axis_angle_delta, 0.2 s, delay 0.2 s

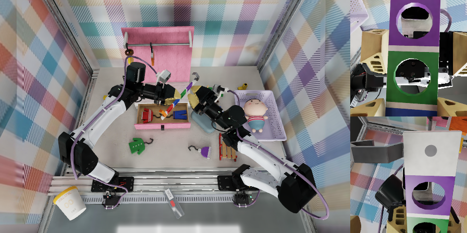R 275 -67 376, 62 74 26, 29 9 -95, 78. L 261 -10 361, -17 -97 -16, -24 -11 96, 37. Camera -161 1 954, 50 0 -87, -1 -100 -1

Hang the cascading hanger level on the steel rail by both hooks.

right position: 1.1 1.4 -1.0; rotation: -0.86 0.50 0.06 3.9; gripper: 7.7
left position: 0.1 0.0 -0.2; rotation: 0.51 0.86 0.00 0.3; gripper: 0.0
